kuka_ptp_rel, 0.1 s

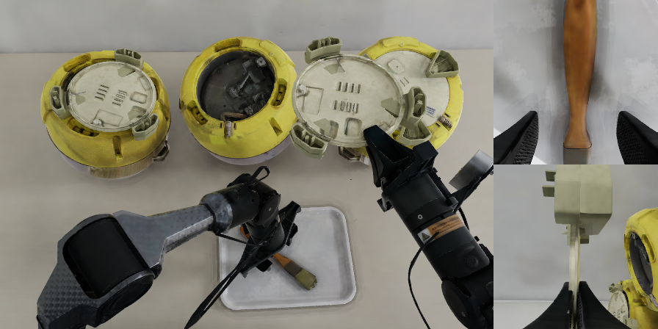R joints 26 48 -30 -1 -15 93, 284 -159 352, 90 44 0, -1 1 -100, 4. L joints -52 118 -74 -17 49 -90, 212 -32 25, -13 -17 -98, 78 -63 1, 58. Camera -3 -11 863, 44 4 -90, 2 -100 -4

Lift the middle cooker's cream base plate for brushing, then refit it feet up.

R: GRIP(0.0)
L: GRIP(83.7)
